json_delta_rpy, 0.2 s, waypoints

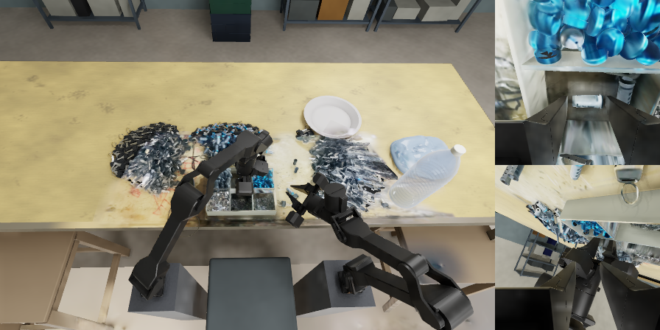R 273 -133 117, 68 60 -42, -73 59 -35, 23. L 366 36 26, 2 14 -99, -100 -2 -3, 37. Camera -121 38 908, 53 -3 -85, -2 -100 2

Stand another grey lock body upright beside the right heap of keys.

{"right": {"rotation": {"roll": -0.6, "pitch": 0.1, "yaw": 0.5}}, "left": {"position": {"x": 0.1, "y": -0.7, "z": 11.0}, "rotation": {"roll": 0.0, "pitch": 1.1, "yaw": -6.2}}}
